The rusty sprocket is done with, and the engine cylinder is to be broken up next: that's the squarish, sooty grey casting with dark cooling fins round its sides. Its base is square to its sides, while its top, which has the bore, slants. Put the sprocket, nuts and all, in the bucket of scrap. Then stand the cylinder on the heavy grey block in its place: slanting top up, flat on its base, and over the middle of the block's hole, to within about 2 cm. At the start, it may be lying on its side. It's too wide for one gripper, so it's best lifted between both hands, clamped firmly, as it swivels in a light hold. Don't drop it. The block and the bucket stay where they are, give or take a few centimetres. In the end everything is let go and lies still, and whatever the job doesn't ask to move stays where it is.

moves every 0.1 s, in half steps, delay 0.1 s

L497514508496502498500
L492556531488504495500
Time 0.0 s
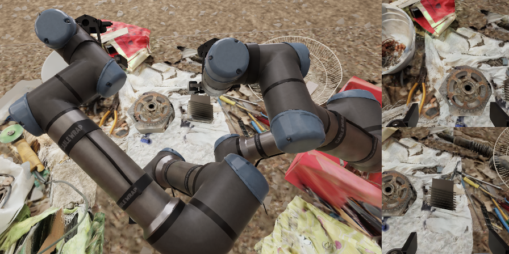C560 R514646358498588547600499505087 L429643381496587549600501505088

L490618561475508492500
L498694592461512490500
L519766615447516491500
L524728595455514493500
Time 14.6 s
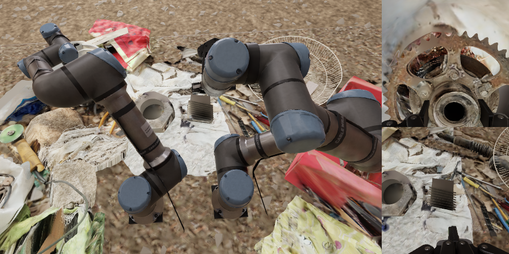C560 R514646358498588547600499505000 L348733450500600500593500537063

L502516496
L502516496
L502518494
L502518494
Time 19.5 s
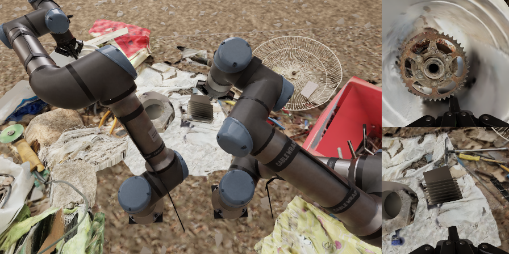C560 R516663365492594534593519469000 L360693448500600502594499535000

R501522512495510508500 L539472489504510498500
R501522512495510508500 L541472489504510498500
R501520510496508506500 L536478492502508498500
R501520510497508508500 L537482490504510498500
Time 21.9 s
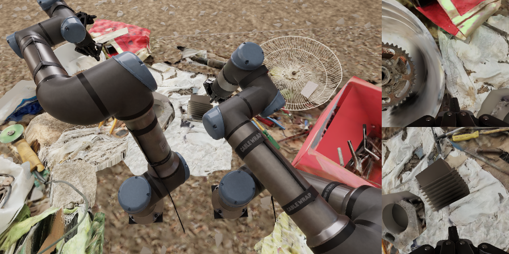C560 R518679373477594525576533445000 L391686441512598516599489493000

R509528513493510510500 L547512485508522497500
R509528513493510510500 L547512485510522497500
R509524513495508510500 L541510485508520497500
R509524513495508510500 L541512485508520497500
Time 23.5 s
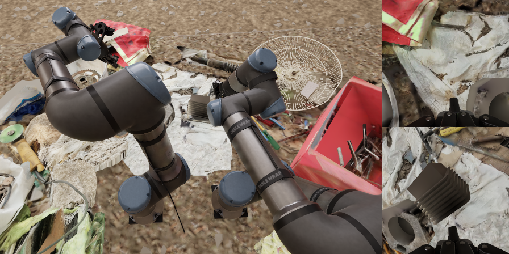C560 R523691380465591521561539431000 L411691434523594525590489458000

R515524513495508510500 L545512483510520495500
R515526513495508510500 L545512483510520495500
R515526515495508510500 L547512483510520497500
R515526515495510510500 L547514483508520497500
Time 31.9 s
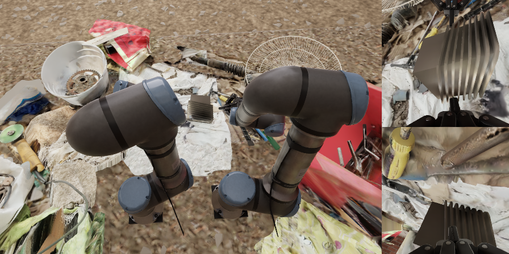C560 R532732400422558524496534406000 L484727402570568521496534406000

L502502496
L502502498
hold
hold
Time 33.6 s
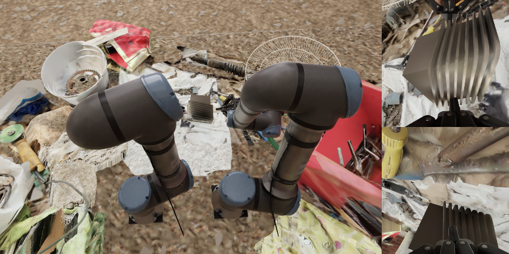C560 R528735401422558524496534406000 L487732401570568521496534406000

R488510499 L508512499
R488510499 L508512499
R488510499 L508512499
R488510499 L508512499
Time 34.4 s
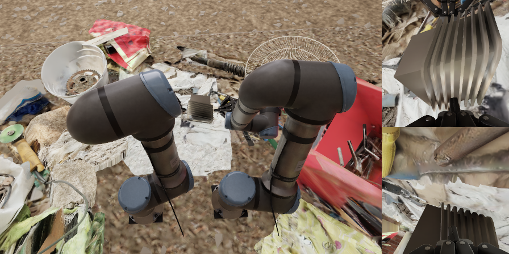C560 R526737401422558524496534406000 L489735401570568521496534406000

R494504498 L504504500
R494502498 L504502502
R494502498 L506500502
R494500498 L506500502
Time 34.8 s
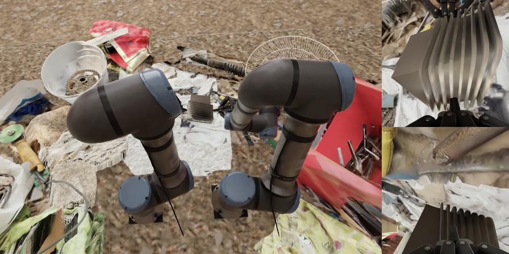C560 R525737401422558524496534406000 L490735401570568521496534406000

R494500498 L506500502
R494500498 L506500500
R494500498 L506500500
R494500498 L506500500
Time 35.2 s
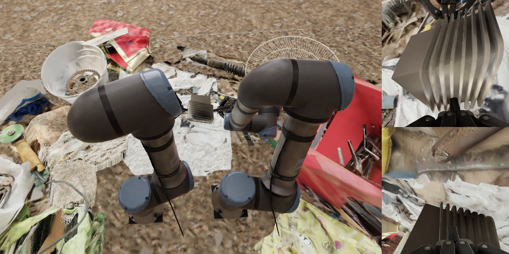C560 R524737401422558524496534406000 L491735401570568522496534406000

R492500499 L508500499
R500500500 L500500500
hold
R502500500 L498500500
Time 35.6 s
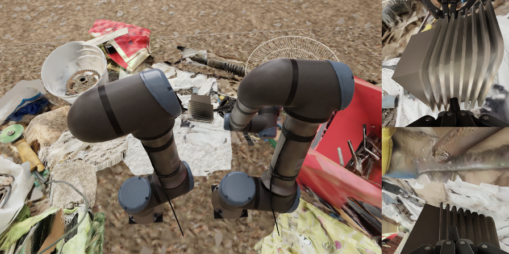C560 R524737401422558524496534406000 L491735401570568522496534406000

R504498500 L496500500
L496498500
L496498502
L496498502
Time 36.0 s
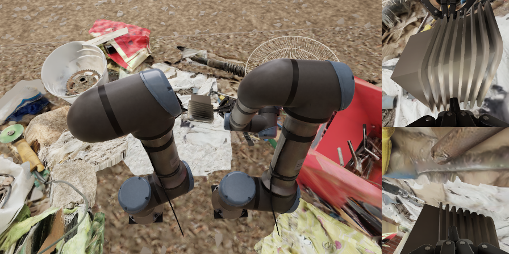C560 R524737400422558524497534406000 L491735401570568521496534406000

L496498502
L496498502
L496498502
L498498502
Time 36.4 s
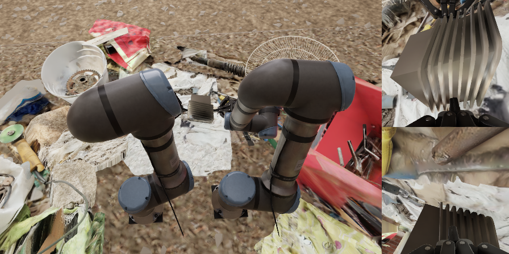C560 R525737401422558524497534406000 L490735401570568521496534406000

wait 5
R498502500 L502500500
R496502500 L504502502
R494502500 L506502502
R492502501 L508502501
R492504501 L508502499
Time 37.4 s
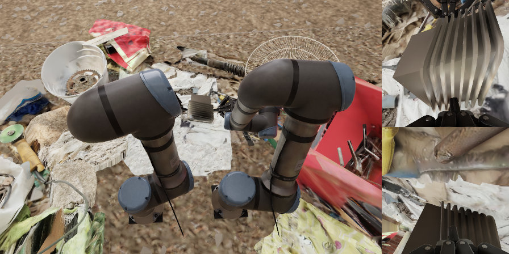C560 R525737401422558524496534406000 L490735401570568522496534406000

R492504501 L508502499
R492504499 L510502499
R492502499 L510502497
R492500497 L510502497
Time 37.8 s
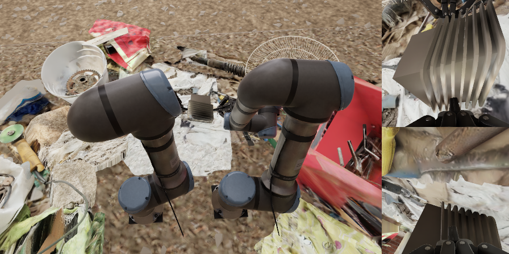C560 R524737401422558525496535406000 L490735402569568522496535406000

R492500497 L510500495
R492498497 L510500495
R492494497 L510496495
R492490497 L510492495
R490480495 L506480494
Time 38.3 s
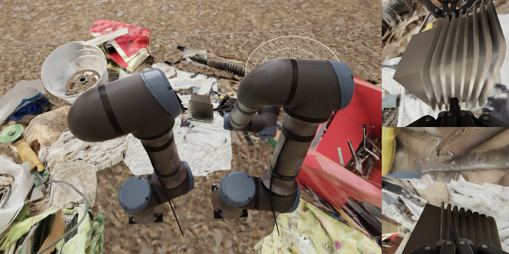C560 R524737401423558525496534406000 L490735402569569522496535406000

R486468497 L504470496
R480458497496496500500 L498460494494498498500
R474450500490494501500 L492454495490496499500
R470448500484492501500 L488450493484492499500
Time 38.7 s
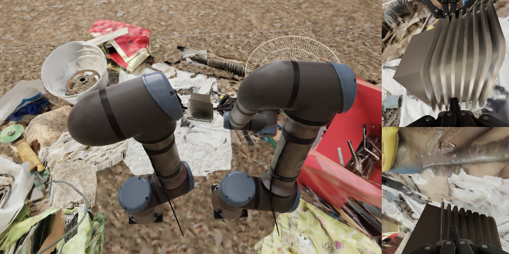C560 R524734401423559524496533406000 L490732402569569522496534406000

R468446502482490501500 L486450493480492497500
R468448502478488501500 L485450491478490497500
R468448504478488501500 L485452491476490496500
R468448504476486502500 L487452489476488496500
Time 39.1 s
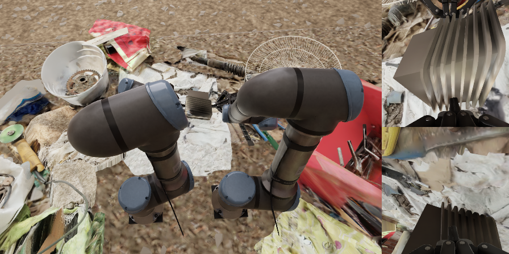C560 R521729402422561517499526404000 L487727401568571519499527404000

R468450504476486502500 L487454489474488496500
R468450504474486502500 L487454489474488496500
R470450504474486502500 L487456489472488496500
R470450504472486500500 L487456489472488496500
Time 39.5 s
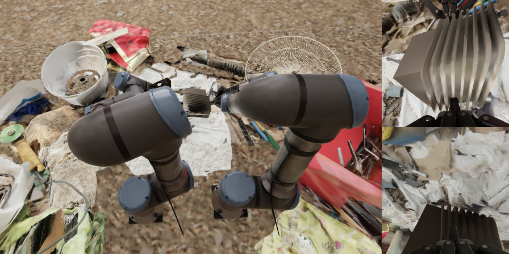C560 R519724402422562507504516401000 L485721400568572515504517401000

R470450504472486500500 L487456489472486494500
R468450504470484498500 L487456489470486494500
R466452504470484498500 L485456489468484494500
R462452504468482496500 L481456489465484492500
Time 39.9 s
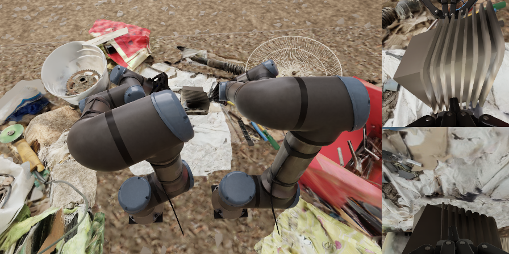C560 R516719403423563495510504401000 L482716399568573510510505401000

R458452505466482496500 L477458489463484492500
R454456505464482496500 L475462490463484490500
R452462505464482494500 L473466490465484490500
R454470503468484496500 L475472492469484490500
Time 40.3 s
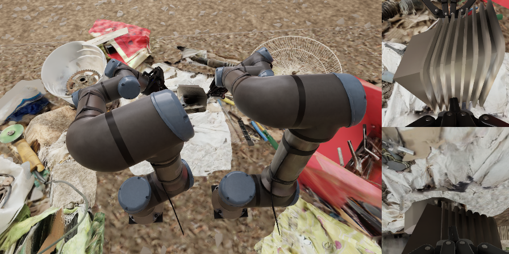C560 R512714404425563481516490402000 L479711398569572504517490402000

R452474503468484494500 L473478492469484490500
R450478503468484494500 L471480492469484490500
R452482505470486494500 L473484492471486490500
R450484505470486494500 L471488492469486488500
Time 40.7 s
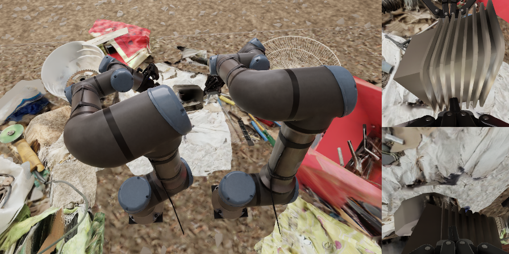C560 R508711404428562468522476405000 L475709397571570500523477405000

R448488505470484494500 L469490492469484488500
R450490505472486494500 L471492492471486488500
R448492505469484492500 L469494492469484488500
R448494505469484490500 L469496492469484486500
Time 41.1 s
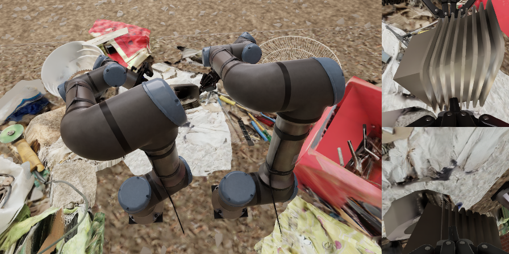C560 R503709405433559456527464411000 L471708396574567495527464411000

R450494503469486492500 L472496494471486488500
R448494503469486490500 L472498494471486486500
R448494503469486490500 L470498494471484486500
R450496505471486490500 L472498494471486486500
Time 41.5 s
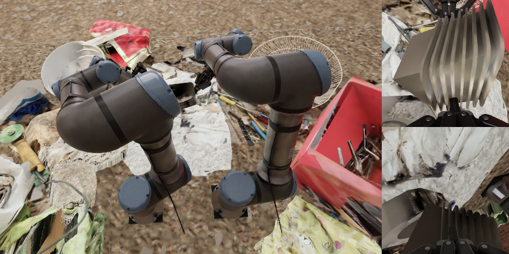C560 R498709406438556445530452418000 L466707395577563492530453417000

R448496505471486488500 L470498494471484486500
R446496505469484488500 L470498494471484484500
R448496505471486488500 L470498496471484484500
R446496503471486488500 L470496496471484484500
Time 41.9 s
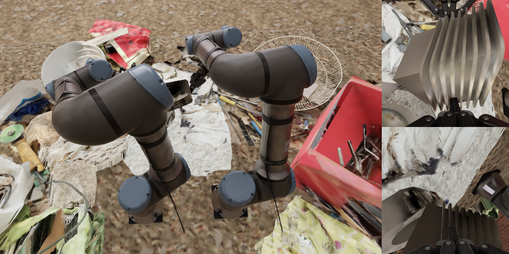C560 R493709407445552435532441426000 L462707394581558490532442426000

R446496503471486486500 L468496496473484484500
R446496503471486486500 L468496496473486484500
R446496503471486486500 L468496496473486484500
R444494504471486486500 L468498496473486482500
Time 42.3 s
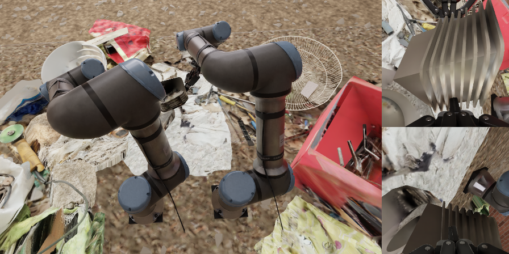C560 R488708408452547426532431435000 L458707393585552488533431435000

R444494504471486486500 L468498496473484482500
R454496503477488489500 L476498498479488485500
R454496503479488487500 L476498498481488485500
R452496503479490487500 L474496500481488485500
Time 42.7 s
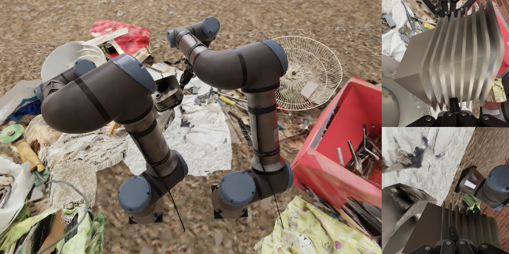C560 R483708409459541419532423445000 L453707393588545488532423445000

R448496503479488485500 L470496500479488485500
R454496501481490487500 L474496500481488485500
R452496501481490487500 L472498500481488485500
R450496501481490487500 L472498500481488485500
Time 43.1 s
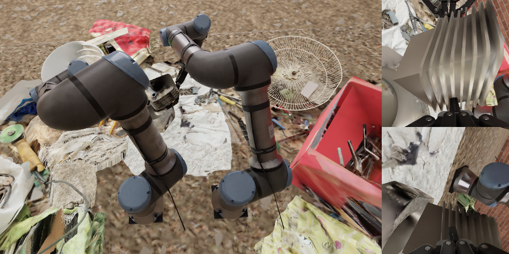C560 R478708410465537414530417452000 L449707392591540489530417452000

R448496501479490487500 L470498500481488485500
R452496501481492489500 L474498500483490487500
R450496501481492489500 L472498500485490487500
R450496501483492489500 L470498500485490487500
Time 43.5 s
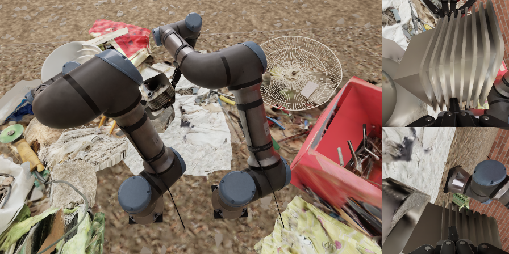C560 R474708410470532410527413460000 L445707392593534490527413460000

R446498501483490487500 L468498500485490485500
R456498501487492491500 L474498502487492489500
R454500499487492491500 L474500502487492489500
R454504499487494491500 L472502502487492489500
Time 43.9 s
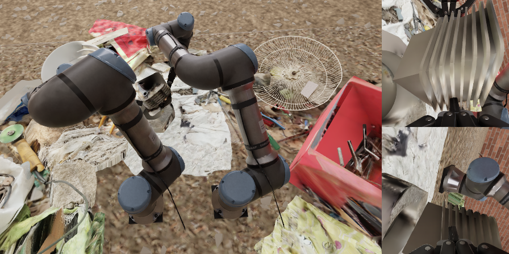C560 R469707411475528407524409466000 L441707391595529491524409466000

R454504499487494491500 L472504502489492489500
R456512499490496493500 L472512504491492491500
R456520499492496495500 L474520504493494492500
R462524498494498496500 L478524503496496494500
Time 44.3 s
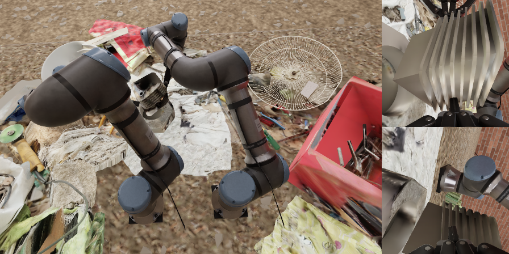C560 R465708412478525406522407471000 L438708391596525493522407470000

R468532498 L484530505496496496500
R472536496 L488536505
R478530495 L494530504
R482534495 L498534504
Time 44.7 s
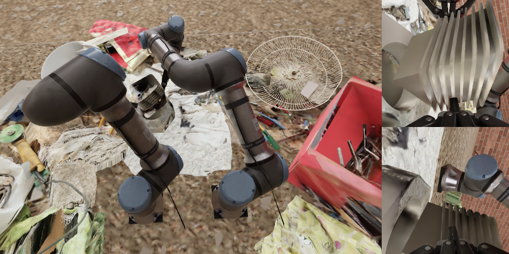C560 R462712412479523405521406472000 L435711391597524493521406472000

R486534495 L502534502
R488528495 L504528502
R488524495 L504524502
R488520495 L506520502
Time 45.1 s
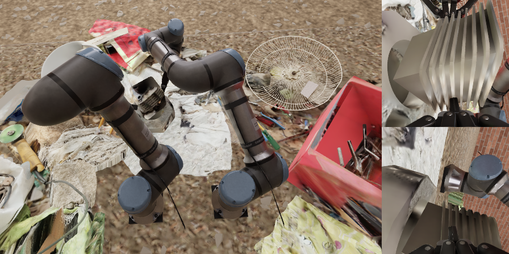C560 R461715412479523405521406472000 L434715392597524494521406472000

R488514495 L506514502
R488510495 L506508502
R494506500 L500504498
R500504504 L494502494
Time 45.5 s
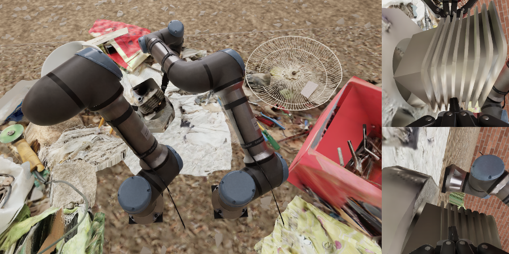C560 R461717412479523405521406472000 L434717391597524493522406472000

R507504508 L492500493
R515488513 L485486487
R525474516 L481472481
R529464518 L479462479
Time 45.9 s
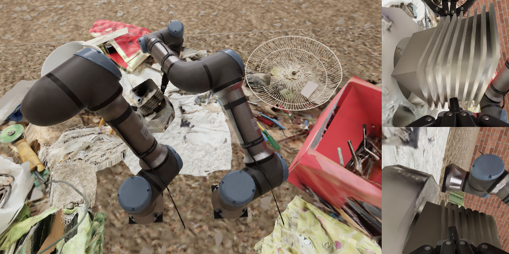C560 R461717413479523405521406472000 L433717391597524494521406473000

R529458516 L479456479
R521468513 L485464485
R514478507 L491476489
R508488501 L496486494
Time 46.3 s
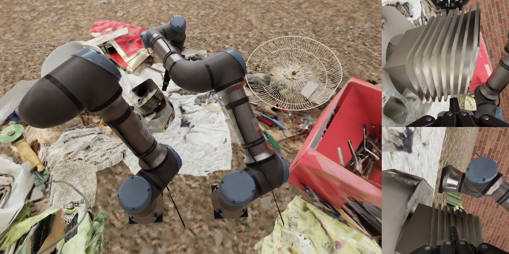C560 R464712415479523405521406473000 L431712388597523494521406473000

R504496498 L500494496
R500500500 L500500500
L500500500
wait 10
R506490504500500500540 L494490494500500500540
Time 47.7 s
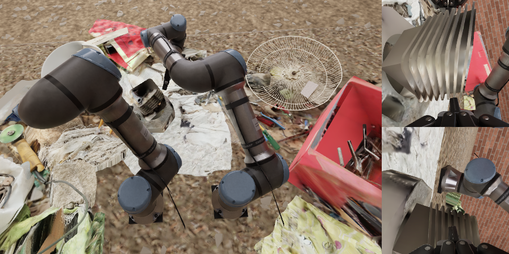C560 R464712415479523405521406473000 L431711388597523494521406473000

R513478509500500500540 L487480491500500500540
R521464517500500500540 L479464483500500500540
R529454522500500500540 L471452480500500502540
R532450524500500500540 L469448478500500502540
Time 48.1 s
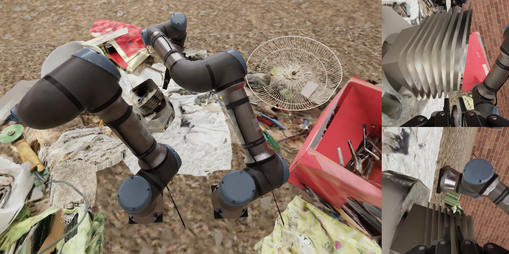C560 R466709416479523405521406473017 L429709387597523494520406473022

R532450524500500500540 L471450478500500502540
R527456520500500500540 L473456480500500500540
R525462518500500500540 L477462483500500500540
R517474513500500500540 L483472487500500500537
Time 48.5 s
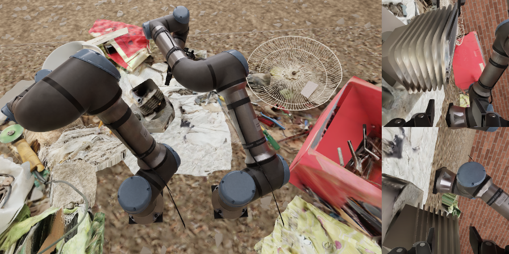C560 R469704418479523405521406473052 L426704384597523494521406473058

R512484507500500500529 L490482493500500502522
R506492506500500500515 L494488496500500502510
R504496502500500500508 L498494498502502502508
R502498502 L498496498
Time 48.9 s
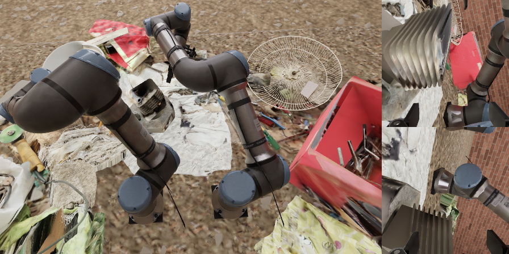C560 R470701419479522405521406473085 L424701383597523494521406473087

hold
hold
hold
hold
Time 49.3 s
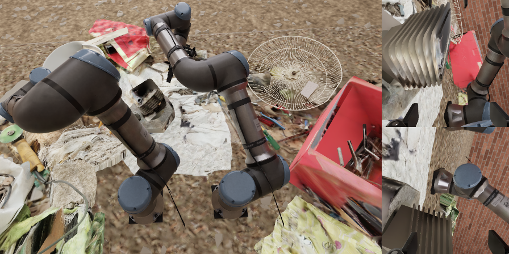C560 R471701420479522405521406473087 L424701383597523494521406473088

hold
hold
hold
hold
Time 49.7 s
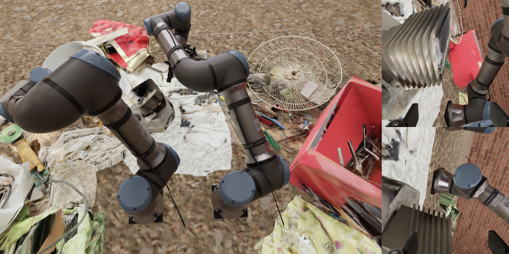C560 R471701420479523405521406473087 L424701383597524494521406472088

hold
hold
hold
hold
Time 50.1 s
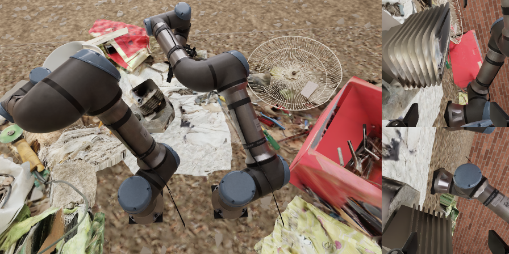C560 R471701420479523405521406473087 L424701383597524494521406472088

hold
hold
hold
hold
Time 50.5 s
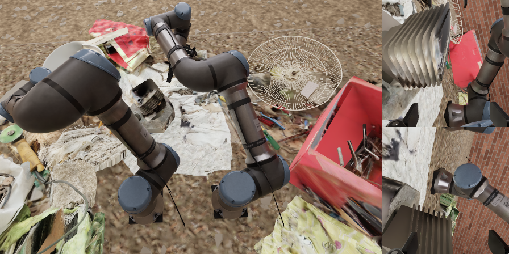C560 R471701420479523405521406473087 L424701383597524494521406472088

done
